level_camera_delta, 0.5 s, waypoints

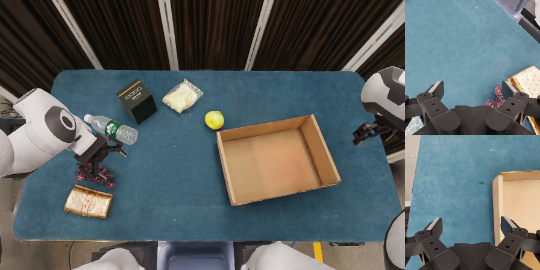R 520 674 242, 4 98 -21, -98 0 -19, 85. L -295 781 185, 41 85 -32, -60 -2 -80, 85. Camera 885, 1 93 36, 100 -1 0

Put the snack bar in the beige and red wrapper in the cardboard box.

R500500500500500500499 L421541377498455491500
